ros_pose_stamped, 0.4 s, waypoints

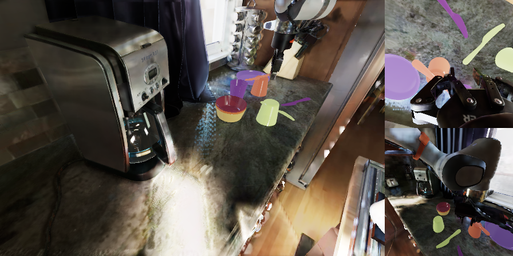R 513 -271 121, 0 2 -100, -41 91 1, 45. Camera 258 541 428, 52 -60 -61, -75 -67 1
pose: {position: {x: 0.5132, y: -0.2715, z: 0.1209}, orientation: {x: -0.208, y: 0.978, z: 0.008, w: 0.003}}
gripper: {position: 0.0445}

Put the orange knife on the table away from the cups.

pose: {position: {x: 0.5419, y: -0.3353, z: 0.1542}, orientation: {x: -0.461, y: 0.887, z: 0.000, w: -0.001}}
gripper: {position: 0.0438}
